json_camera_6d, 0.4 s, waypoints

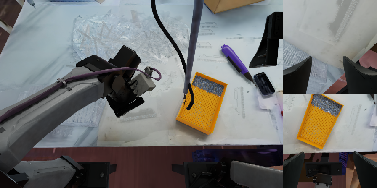R 317 -77 364, 0 -8 100, 100 2 0, 87. L -77 47 554, 18 31 93, 49 79 -36, 55. Camera 622, 0 -40 -92
{"right": {"position": [0.317, -0.077, 0.364], "rotation": [0.019, -0.996, -0.082, 1.000, 0.019, 0.004], "gripper": 0.087}, "left": {"position": [-0.077, 0.047, 0.554], "rotation": [0.852, -0.524, 0.010, 0.491, 0.792, -0.362], "gripper": 0.055}}

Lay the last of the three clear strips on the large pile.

{"right": {"position": [0.317, -0.077, 0.364], "rotation": [0.019, -0.996, -0.083, 1.000, 0.019, 0.005], "gripper": 0.087}, "left": {"position": [0.001, 0.056, 0.595], "rotation": [0.957, -0.258, -0.130, 0.186, 0.895, -0.406], "gripper": 0.055}}
